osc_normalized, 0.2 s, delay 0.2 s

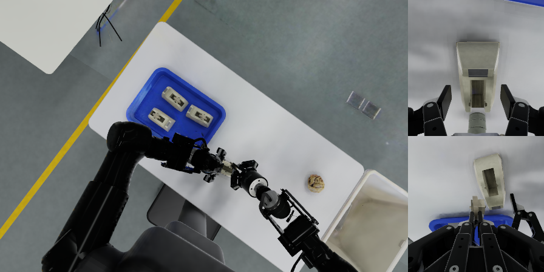R 299 -4 134, 7 45 -89, -99 13 -1, 8. L 263 37 58, 4 -35 -94, 99 15 -1, 65. Camera 306 148 1003, 3 2 -100, 56 -83 0

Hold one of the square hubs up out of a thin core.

[0.030, -0.009, 0.026, 0.008, -0.004, -0.110, 1.00, 0.026, -0.001, 0.046, -0.096, -0.045, 0.071, 0.33]
